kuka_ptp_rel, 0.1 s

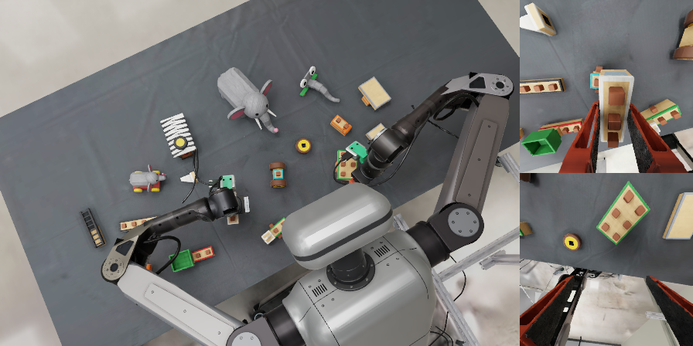R joints 34 123 -22 -3 -88 93, 192 -233 166, -11 5 -99, 13 -99 -6, 98. L joints -25 145 -46 22 90 -75, 316 145 100, 7 -6 -100, -41 -91 3, 31. Camera 151 139 1281, 18 -10 -98, -49 -87 0

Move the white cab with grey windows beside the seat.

L: PTP_REL {A1 0.11, A2 -0.95, A3 0.92, A4 0.22, A5 0.06, A6 -0.09}
L: GRIP(18.4)
